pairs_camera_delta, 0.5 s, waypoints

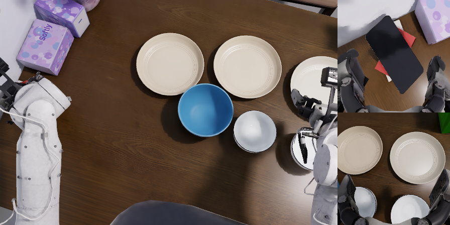R 357 -43 880, 11 -61 78, 99 15 -3, 120. L -373 -55 958, -47 -19 86, 66 -72 21, 97. Camera 1027, 0 -28 -96

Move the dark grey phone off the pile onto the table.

L: position x=-10 y=+0 z=+11 rotation rx=-4.3 ry=-1.0 rz=-31.7 grip=-1
